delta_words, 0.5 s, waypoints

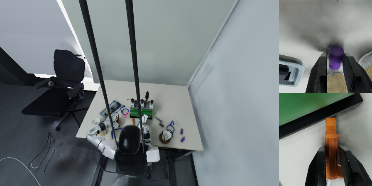R 68 1009 438, 28 82 50, 88 -1 -47, 16. L -286 1012 406, -30 95 6, -24 -1 -97, 19. Camera 1026, 2 77 63, 100 -2 0

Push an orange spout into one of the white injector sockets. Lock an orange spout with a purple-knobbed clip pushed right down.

R right 8 up 38 away 13 tipaway 9 tipright 5 close 16 L up 36 tipaway 0 close 19
